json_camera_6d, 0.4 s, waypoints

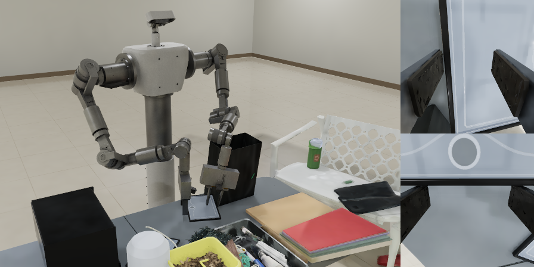R -74 341 1837, -2 94 35, 13 35 -93, 77. L 59 323 1859, -22 95 24, -96 -17 -20, 45. Camera 1020, 0 -94 -34
{"right": {"position": [-0.074, 0.341, 1.837], "rotation": [0.991, -0.028, 0.133, 0.135, 0.346, -0.929], "gripper": 0.077}, "left": {"position": [0.059, 0.323, 1.859], "rotation": [0.146, 0.270, -0.952, -0.965, -0.174, -0.197], "gripper": 0.045}}

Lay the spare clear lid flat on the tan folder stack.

{"right": {"position": [0.031, 0.339, 1.784], "rotation": [0.968, -0.243, 0.061, 0.146, 0.348, -0.926], "gripper": 0.077}, "left": {"position": [0.162, 0.317, 1.806], "rotation": [0.188, 0.175, -0.966, -0.961, -0.169, -0.218], "gripper": 0.044}}
